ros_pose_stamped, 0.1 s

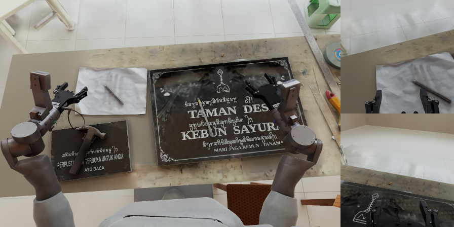R 464 -347 130, 93 24 -28, 26 -97 2, 70. L 474 329 138, 80 -23 -55, -28 -96 0, 70. Camera 156 -17 855, 26 0 -96, -6 -100 -2
right_pose: {position: {x: 0.4641, y: -0.3466, z: 0.1304}, orientation: {x: -0.792, y: -0.109, z: -0.597, w: 0.069}}
right_gripper: {position: 0.0702}
left_pose: {position: {x: 0.4738, y: 0.3291, z: 0.1382}, orientation: {x: 0.872, y: -0.126, z: 0.468, w: 0.065}}
left_gripper: {position: 0.0702}

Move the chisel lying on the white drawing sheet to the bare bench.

left_pose: {position: {x: 0.4746, y: 0.3262, z: 0.1361}, orientation: {x: 0.870, y: -0.158, z: 0.462, w: 0.064}}
left_gripper: {position: 0.0304}
